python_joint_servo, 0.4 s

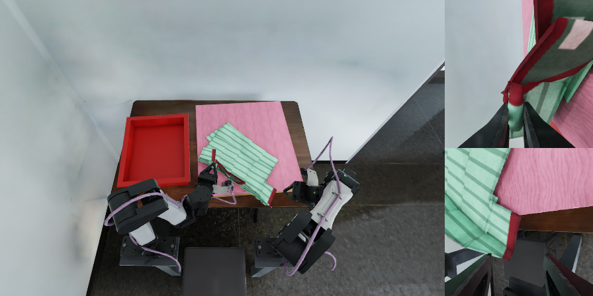R joints -43 65 47 -77 -37 -38, 171 -274 161, 35 49 -80, -3 -85 -53, 45. L joints -60 92 16 68 -46 85, 273 19 162, 97 -24 -10, -10 3 -99, 11. Camera -169 -3 1009, 53 -1 -85, 1 -100 2
right.servo_j([-0.759, 1.141, 0.820, -1.352, -0.638, -0.661])
right.gripper.move(0.045)
left.servo_j([-1.044, 1.610, 0.282, 1.185, -0.798, 1.477])
left.gripper.move(0.011)

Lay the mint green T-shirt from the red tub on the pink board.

right.servo_j([-0.700, 1.115, 0.765, -1.309, -0.613, -0.475])
right.gripper.move(0.044)
left.gripper.move(0.000)
